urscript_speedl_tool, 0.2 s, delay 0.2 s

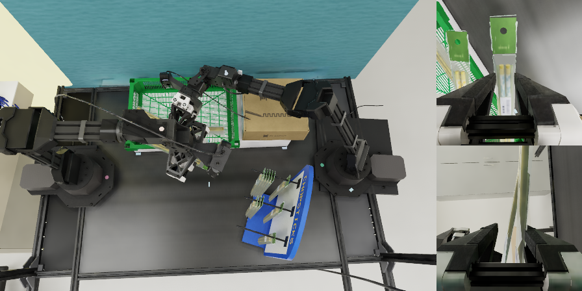R -131 801 320, -48 13 -87, 7 99 11, 25. L -63 785 230, 18 98 -2, -42 5 -91, 21. Camera 1032, 0 95 33, 100 0 0

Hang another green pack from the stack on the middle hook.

speedl(in_tool([0.000, 0.000, 0.000, 0.00, 0.01, 0.00]), a=5) # right
rq_move(192) # right
speedl(in_tool([0.071, 0.056, -0.004, 0.14, 0.66, -0.13]), a=5) # left
rq_move(255) # left
